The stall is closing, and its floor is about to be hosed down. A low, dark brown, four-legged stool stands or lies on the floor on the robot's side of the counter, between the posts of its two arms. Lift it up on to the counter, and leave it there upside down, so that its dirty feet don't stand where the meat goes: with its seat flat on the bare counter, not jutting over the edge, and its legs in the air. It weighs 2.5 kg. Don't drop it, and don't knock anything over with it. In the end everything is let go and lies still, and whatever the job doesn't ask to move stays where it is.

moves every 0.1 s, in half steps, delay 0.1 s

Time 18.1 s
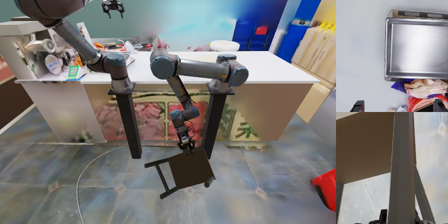C537 R539720419535583456582451472034 L403531589500590544400500501087

R485454492500492500490
R487454494
R489454495
R489452495
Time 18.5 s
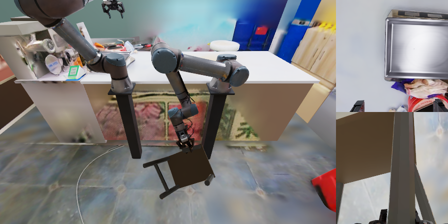C537 R537715418536583458583451474034 L403531589500590544400500501087

R489450495498500502490
R489448495
R489448495
R489446493498502500490
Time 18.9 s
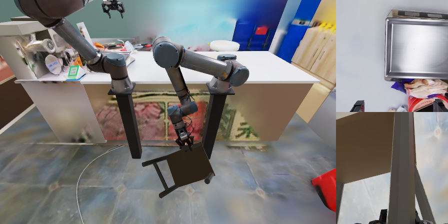C537 R536709418536583458583451475034 L403531589500590544400500501087

R489448493
R491460495
R492472495
R494482495
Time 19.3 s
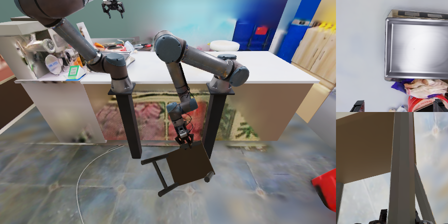C537 R535704417536583457583451475034 L403531589500590544400500501087

R496488496
R496492496
R498494498
R498496498
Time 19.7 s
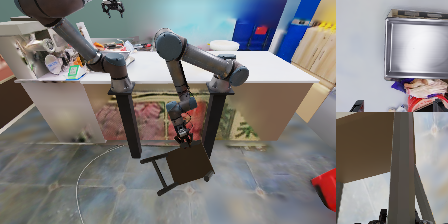C537 R534702417536583457583450474034 L403531589500590544400500501087

hold
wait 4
R500490502
R498478504502496498490
R496466504502494496490
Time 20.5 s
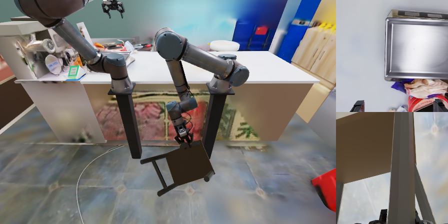C537 R534701417536583457583450475034 L403531589500590544400500501087

R493458505505494494490
R493454505505492494490
R493452505505492494490
R493452505503492494490
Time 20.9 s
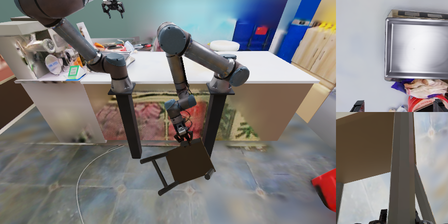C537 R533697417539583459583449476034 L403531589500590544400500501087

R493452505503492494490
R493452505502494496490
R491452505502494496490
R491450505
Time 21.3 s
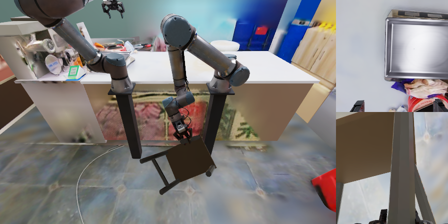C537 R533691418542582461582448478034 L403531589500590544400500501087

R491450505
R492450503
R492450503
R492452503
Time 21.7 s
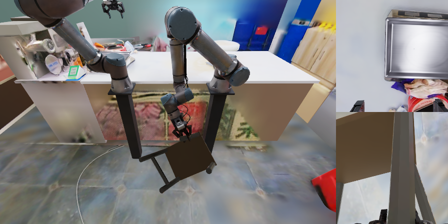C537 R532684418543582462582447479034 L403531589500590544400500501087

R492452503
R491452505
R491452505
R491450505
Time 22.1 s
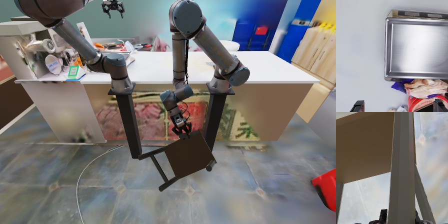C537 R531679418543582462582447479034 L403531589500590544400500501087

R492450503
R492450503500502500490
R492450503
R492450503
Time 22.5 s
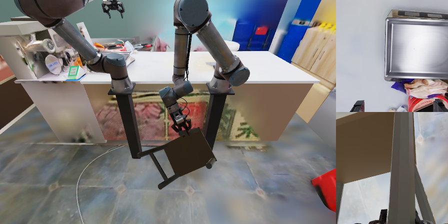C537 R530673419543582462582447479034 L403531589500590544400500501087

R492450503500504500490
R492450503
R492452503500506500490
R492452503
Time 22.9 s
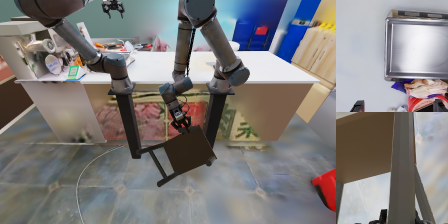C537 R529667419543582462582447478034 L403531589500590544400500501087

R492452503500506500490
R492450503500506500490
R492450503500506500490
R492450503500506500490
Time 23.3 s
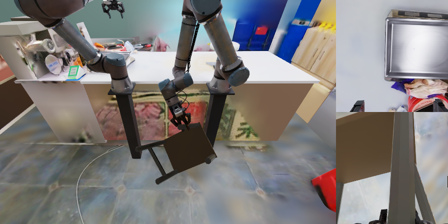C537 R528662419542582461581447477034 L403531589500590544400500501087

R492450503500506500490
R494450503500506500490
R494450503500508500490
R494450501500508500490
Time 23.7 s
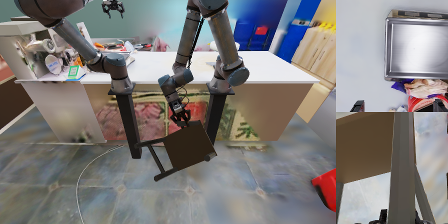C537 R527656419541582460581447475034 L403531589500590544400500501087

R492450501500508500490
R492450501500508500490
R492450503500508500490
R492450503500508500490
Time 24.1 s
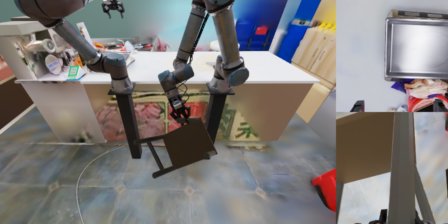C537 R527649420540582458580447472034 L403531589500590544400500501087

R492450503500508500490
R492450503500508500490
R492450503500510500490
R494450503500510500490
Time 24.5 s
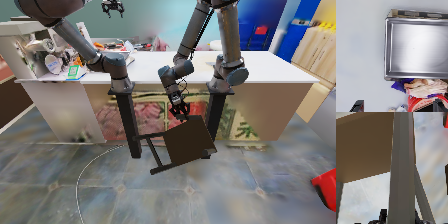C537 R526644420538582457579447470034 L403531589500590544400500501087

R494450503500510500490
R494450503500510500490
R492450503500510500490
R492450503500510500490
